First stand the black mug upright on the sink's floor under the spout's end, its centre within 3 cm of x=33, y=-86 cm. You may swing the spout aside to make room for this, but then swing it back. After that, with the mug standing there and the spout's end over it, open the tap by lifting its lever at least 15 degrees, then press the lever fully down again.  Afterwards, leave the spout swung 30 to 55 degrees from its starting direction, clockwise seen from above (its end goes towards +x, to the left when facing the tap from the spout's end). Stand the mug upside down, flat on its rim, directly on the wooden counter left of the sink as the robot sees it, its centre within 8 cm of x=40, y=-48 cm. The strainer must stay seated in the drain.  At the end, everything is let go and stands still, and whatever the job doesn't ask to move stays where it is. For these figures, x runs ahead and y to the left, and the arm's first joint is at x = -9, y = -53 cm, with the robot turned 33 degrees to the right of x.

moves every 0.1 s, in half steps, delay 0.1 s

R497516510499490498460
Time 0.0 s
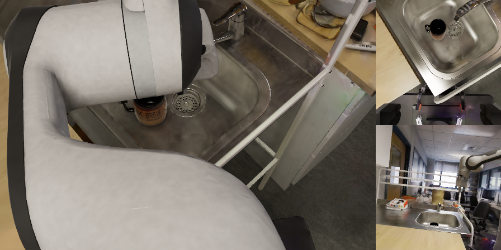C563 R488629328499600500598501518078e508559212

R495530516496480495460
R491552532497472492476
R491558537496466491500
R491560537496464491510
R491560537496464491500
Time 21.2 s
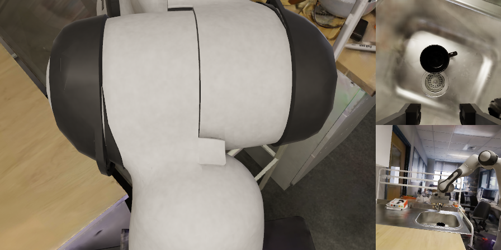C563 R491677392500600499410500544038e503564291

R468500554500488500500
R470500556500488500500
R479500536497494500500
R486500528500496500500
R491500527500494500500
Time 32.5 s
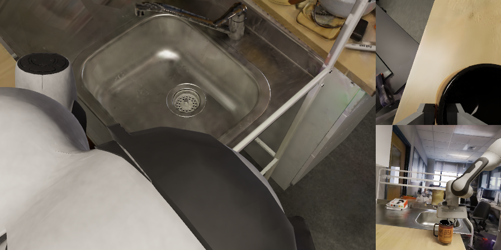C563 R437680311482595473418501558009e490552247

R492510496
R488512494
R488510494502502499490
R493508498
R497506500
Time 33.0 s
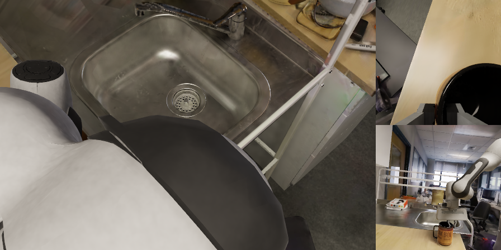C563 R435682310482595474419501558009e490552249

hold
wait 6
R500504500500500500528
R500504500500500500528
R498482501495502506526
R498456501490504510505
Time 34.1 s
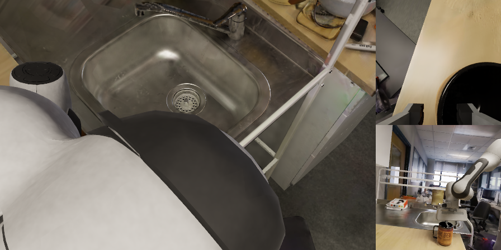C563 R435682310482595474419501559035e490552250

R495440519482506516482
R489446536477506520482
R484470558471508525495
R482484569471508525509
R486494544482504516500
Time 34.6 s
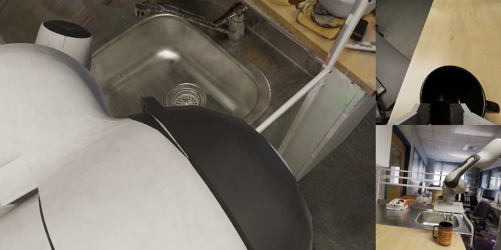C563 R433671318464584459424499564019e492552254

R483498541482504516500
R480502543477506520500
R482520562472508526500
R491532554476506521500
R489524531482504516500
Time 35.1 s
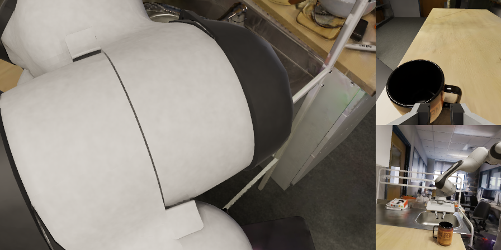C563 R429674331447566447428499570019e493557276

R484512522488502511500
R491512522490504510500
R498516517490502507500
R497512512493502508500
R494506509495500506500
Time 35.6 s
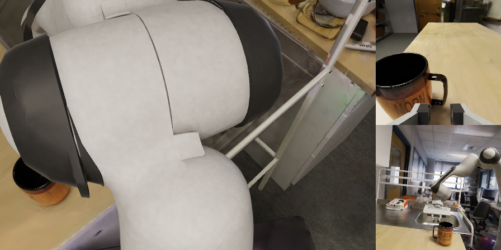C563 R427679337440556443431499572019e494564290

R496506508494500505500
R497508510494500505500
R497508512494502505500
R498504507495502504500
hold
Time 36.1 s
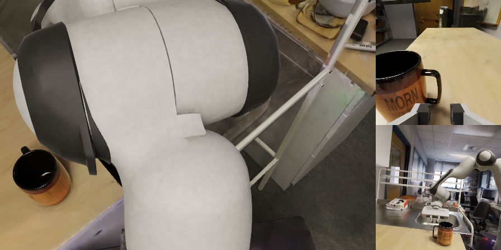C563 R426681339437550441432500573019e495567295

hold
hold
hold
hold
hold
hold
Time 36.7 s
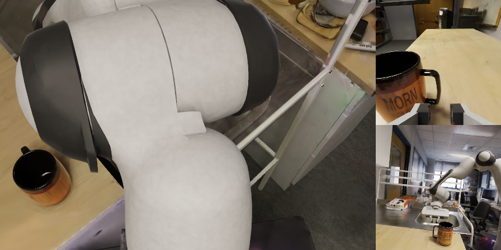C563 R426681339437550441432500573019e495568296

R490506497495490506500
R481510495488482511500
R475518497483478513500
R476520495482478516500
R479518489479486519500
R482520486476494518500
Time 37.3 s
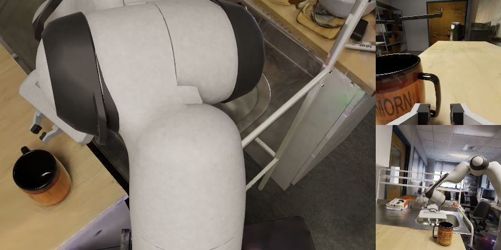C563 R421684337442534426421500562019e495577306

R484520482476498521500
R484516482474498522500
R477512477475500519500
R475512474476500518500
R480506477486500511500
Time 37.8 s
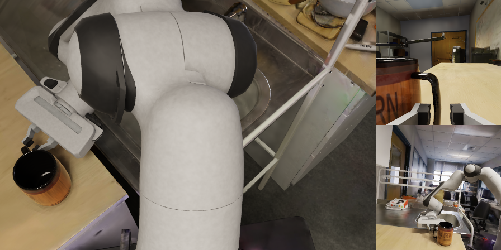C563 R416689331440505420420500560019e496590316

R488502484495500506500
R496498495501500502480
R498498497500500500480
R500500500500502500491
R500500500500502500491
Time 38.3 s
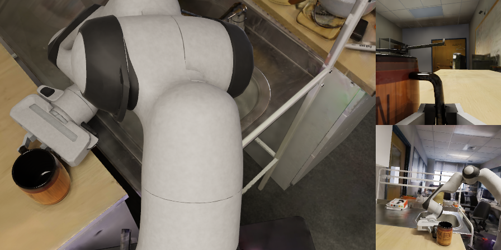C563 R413689328440499420420499560009e496593317

R500500500500500500491
R508470497
R515438493
R541408484
R560404477
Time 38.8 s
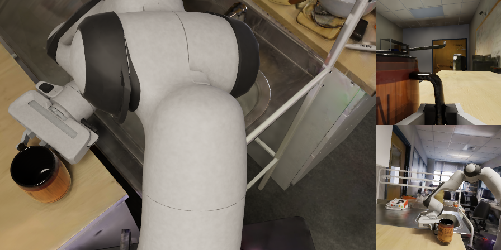C563 R416682327440500420420499560009e497589315

R543446480
R512482493
R490506500
R493502500
R501494504
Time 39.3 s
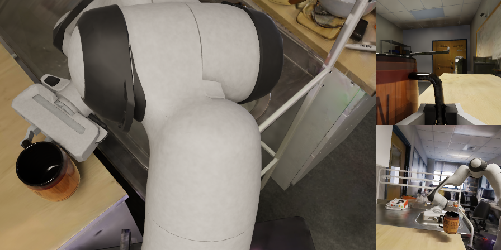C563 R422673324440500420420499560008e500579308

R501494502
hold
hold
hold
hold
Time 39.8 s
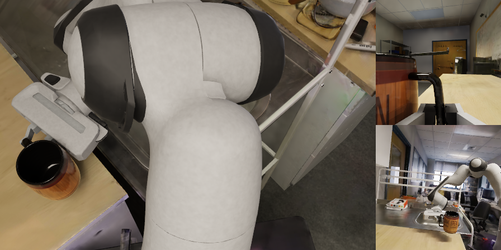C563 R422672324440499420420499560008e500579308

hold
R500500500476500468491
R500500500453500438491
R498498501441500422491
R498496501436500416491
R500496503433500413491
R501498502436500416491
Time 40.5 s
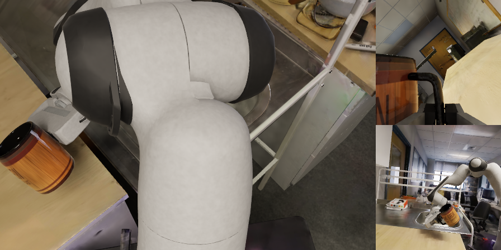C563 R422673324439499421443570543008e497578307

R501498502460500448491
R500496500460500448491
R502498499442500424491
R500496500437500417491
R498496501462498451491
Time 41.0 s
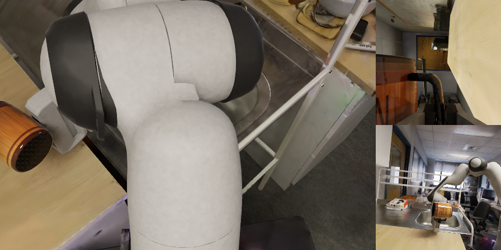C563 R423673324438499421503600496008e494578306

R498496501461500449492
R503498500442500424492
R501498502437500417492
R500496500462498451492
R498496501461500449492
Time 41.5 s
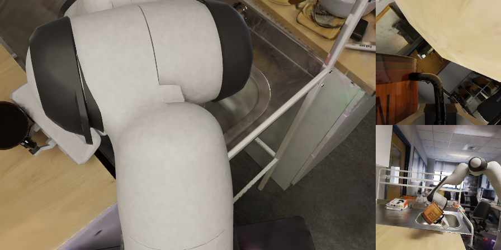C563 R423672324438500421557569456008e491577305

R502498499443500425492
R501498502439500420492
R500496500444500427492
R498514501470500460492
R501534502494500492492
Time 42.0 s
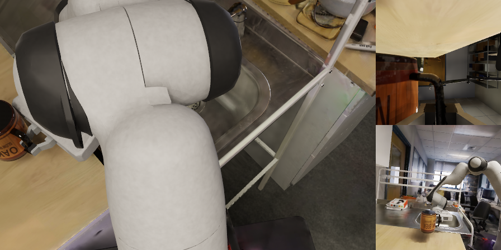C563 R423672324439501421579499439008e488578305

R500550500
R503548500
R503534500
R501514502
R500514500
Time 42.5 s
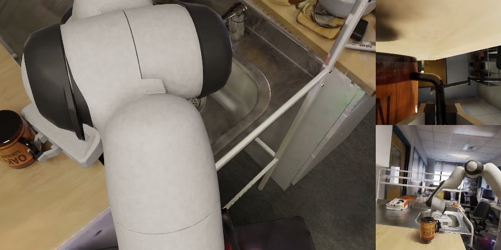C563 R423682324438500421579497438008e487583310

R500516500
R502520499
R503518500
R503514500
R501514502
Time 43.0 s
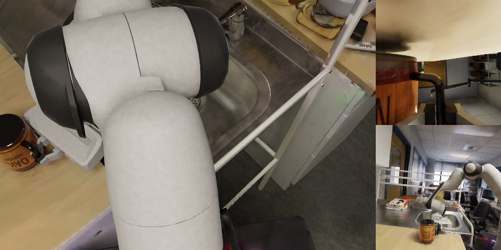C563 R423686324438500421579497438008e487586311

R502516499
R502512499
R502508499
R502506499
R502506499
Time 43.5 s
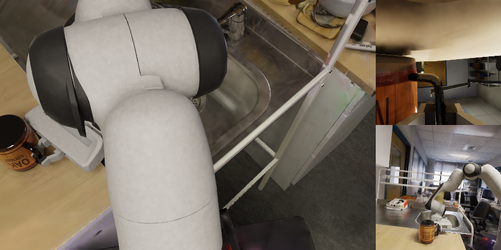C563 R423687324439500421579498439008e486587312

R502506499
R500506500
R500504500
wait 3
R503500500500500500514
R506500498500500500512
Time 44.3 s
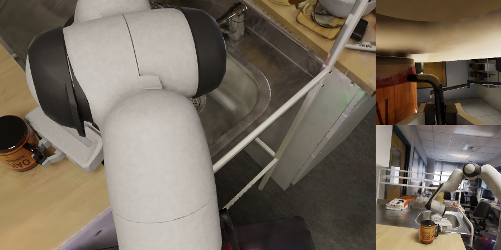C563 R423688324439500421579498439008e486587312

R505500496500500500512
R502496496
R508494511
R519494525
R536482543498500501539
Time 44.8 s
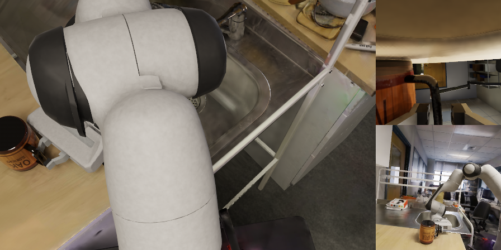C563 R424689325438502421579498438021e486588313

R540474545498500501539
R526476531500498503526
R523452530500498503505
R530426540
R528438534
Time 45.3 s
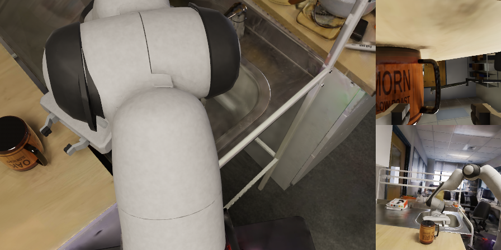C563 R432683335438501421579498438060e490588313

R516474511
R495508486
R492504493
R501488504
R503492500
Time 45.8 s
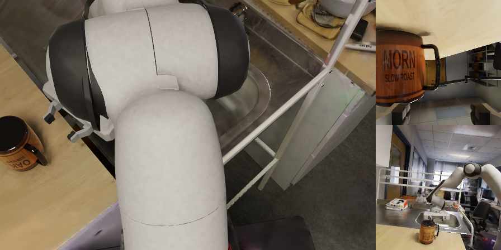C563 R434677338438501421579498438060e492585312

R500502493
R496504495
hold
hold
hold
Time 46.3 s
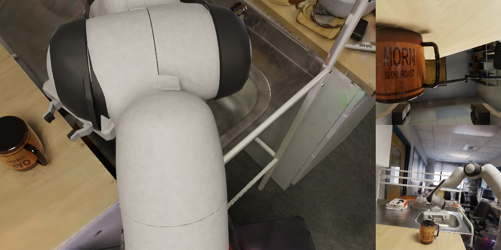C563 R434677338438501421579498438060e492585312

hold
hold
hold
hold
hold
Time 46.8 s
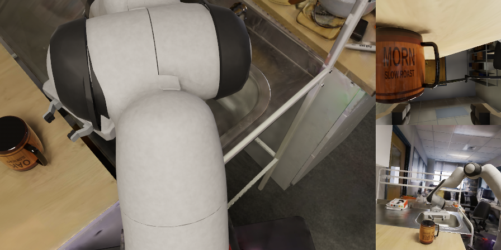C563 R434677338439501421579498439060e492585312

hold
hold
hold
hold
hold
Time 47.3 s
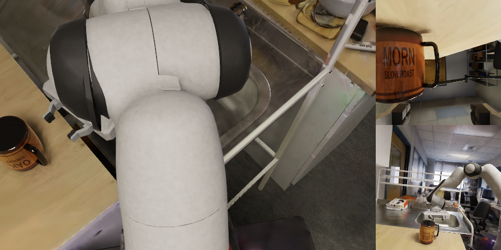C563 R434677337439501421579498439060e492585312

hold
hold
hold
hold
hold
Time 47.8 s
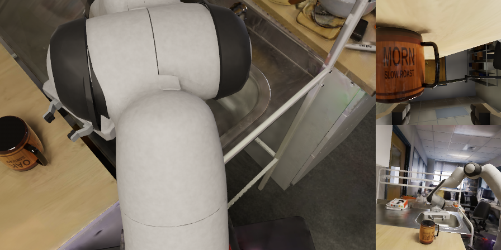C563 R434677337439501421579498439060e492585312

done
